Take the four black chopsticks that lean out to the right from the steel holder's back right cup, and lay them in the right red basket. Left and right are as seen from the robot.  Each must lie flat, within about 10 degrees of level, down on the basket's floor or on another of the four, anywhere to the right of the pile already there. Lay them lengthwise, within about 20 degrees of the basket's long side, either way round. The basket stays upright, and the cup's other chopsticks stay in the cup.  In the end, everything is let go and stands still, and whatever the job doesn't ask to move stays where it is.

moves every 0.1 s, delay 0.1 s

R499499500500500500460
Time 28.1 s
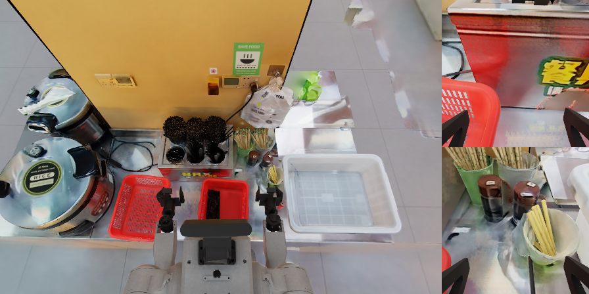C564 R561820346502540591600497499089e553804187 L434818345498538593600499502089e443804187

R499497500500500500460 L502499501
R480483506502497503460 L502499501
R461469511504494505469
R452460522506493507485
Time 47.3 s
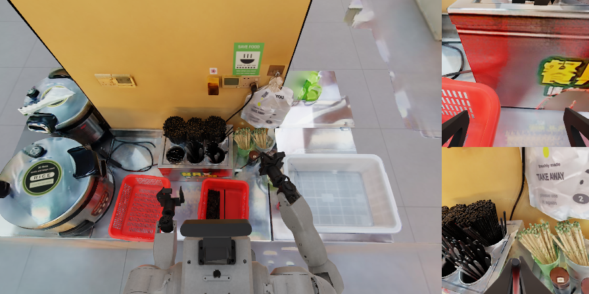C564 R546761367463525589590534528006e606799232 L434818345498538593600499502089e443804187

R492529477492498499495
R488530479490498499495
R485531480490498500495
R483529481490498501507e507494491
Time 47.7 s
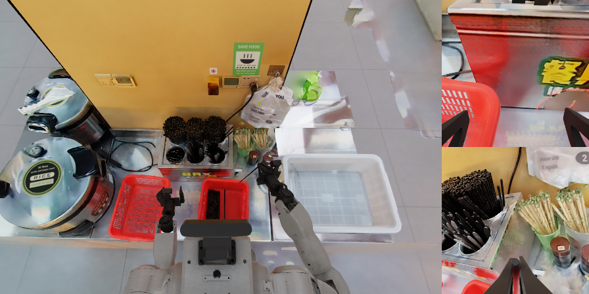C564 R543772358462537585590535525006e610796224 L434818345498538593600499502089e443804187

R485529481490499500500e510492493
R485528482490498499500
R487527483491499500500
R483528482490498501500e505496497
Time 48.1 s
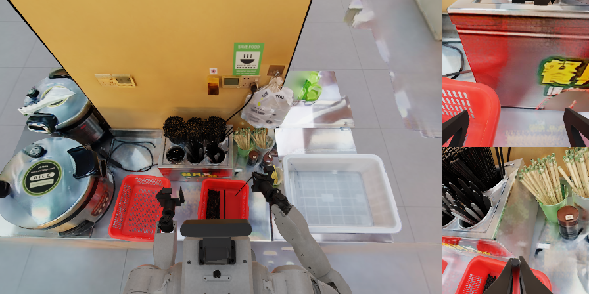C564 R537784351461548578590539521006e611795221 L434818345498538593600499502089e443804187

R483531481489498500500e509494500
R486529483490498499500
R489526487491499499500
R484529495492500500500e497503509
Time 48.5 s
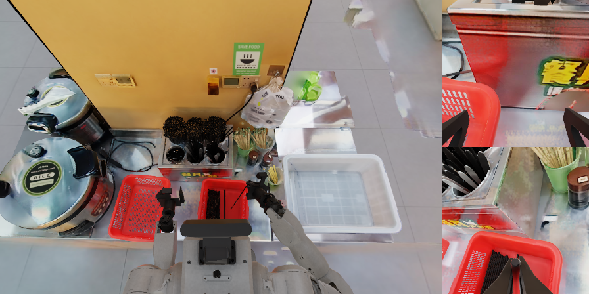C564 R531796344459560569590541517006e612795221 L434818345498538593600499502089e443804187

R482531504493500499500e495505517
R488526519497502498500
R492521528500503497500
R486525522499503496500
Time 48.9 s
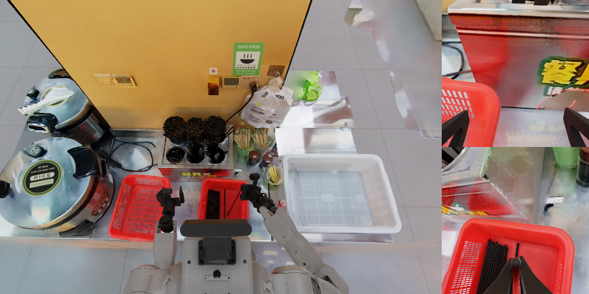C564 R525808345461566564590541513006e609797225 L434818345498538593600499502089e443804187

R484531515498503495500e484511519
R482536504497502493500e484509512
R483538498496501492500
R485534499497502492500
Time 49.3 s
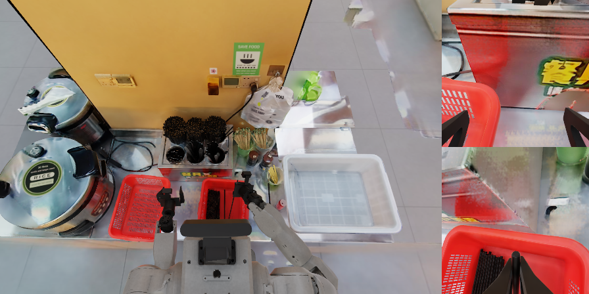C564 R518819350468570564593534509007e601802232 L434818345498538593600499502089e443804187

R481533498498502493500
R480532498498502493500
R481531498498502493500e467514497
R483531498498502494500e465514494
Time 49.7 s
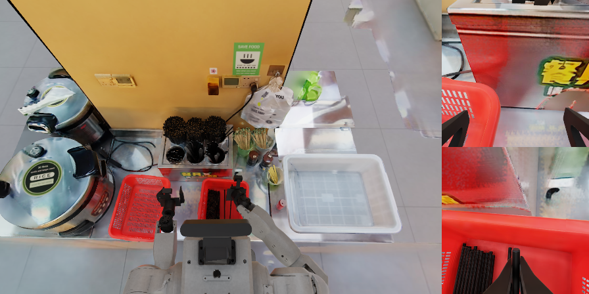C564 R512833349478575562597523506006e593806232 L434818345498538593600499502089e443804187

R484531496497502495500
R488523495497501497500
R494518498499501497500
R499516501500501497500e482505491
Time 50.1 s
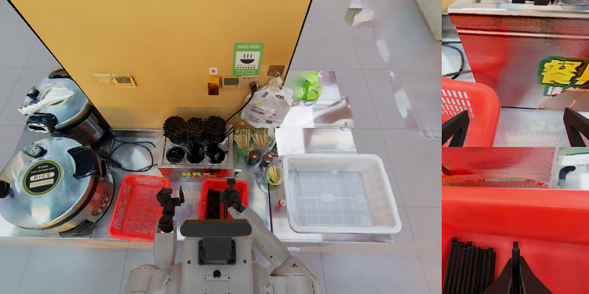C564 R506844347483579559598518504006e584809231 L434818345498538593600499502089e443804187

R498515500499501497500e479506489
R493515495
R491513494498500499500
R497509498
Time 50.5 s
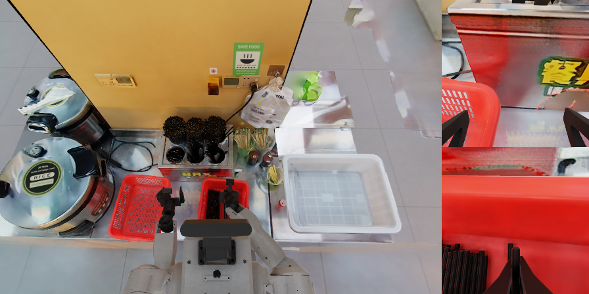C564 R506849348488580559599514502006e578811229 L434818345498538593600499502089e443804187

R499508500e486503492
R499507500e484503490
R495509496499500499500
R493509495
